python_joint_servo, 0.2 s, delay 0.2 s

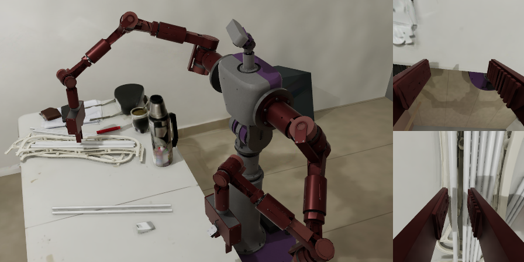R joints 24 71 -64 -54 144 60 37, 634 -472 98, 2 0 -100, -46 -89 0, 20. L joints 32 45 -46 -118 -78 117 -61, 367 404 129, -7 -2 -100, 0 -100 2, 66. Base. Head -20 54. Camera 914 1261 1279, -38 -73 -56, -89 46 0
right.servo_j([0.415, 1.232, -1.120, -0.943, 2.515, 1.048, 0.638])
right.gripper.move(0.020)
left.servo_j([0.552, 0.786, -0.795, -2.061, -1.370, 2.038, -1.069])
left.gripper.move(0.066)
base.move(0.000, 0.000, 0.000)
head.move(-0.341, 0.942)

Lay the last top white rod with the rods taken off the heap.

right.servo_j([0.399, 1.134, -1.045, -0.980, 2.529, 0.985, 0.557])
base.move(0.000, 0.000, 0.007)
head.move(-0.340, 0.941)
